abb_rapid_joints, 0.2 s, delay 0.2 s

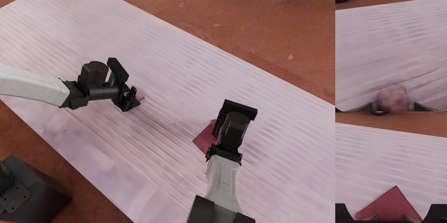R joints 16 133 88 15 0 0, 584 -144 15, 84 23 -49, 27 -96 1, 43. L joints -10 113 56 25 7 4, 478 206 12, 81 -27 -53, -31 -95 1, 74. Camera 183 -193 698, 41 32 -86, 62 -79 0
T_ROB_R: MoveAbsJ [15.6,132.6,88.4,14.6,-0.1,-0.3], vmax, fine, tool0;
T_ROB_R: g_MoveTo 42.7;
T_ROB_L: MoveAbsJ [-9.7,112.7,55.7,24.8,7.4,3.8], vmax, fine, tool0;
T_ROB_L: g_MoveTo 74.0;

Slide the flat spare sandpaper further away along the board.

T_ROB_R: MoveAbsJ [15.6,132.9,88.0,16.1,-0.1,-0.3], vmax, fine, tool0;
T_ROB_R: g_MoveTo 43.4;
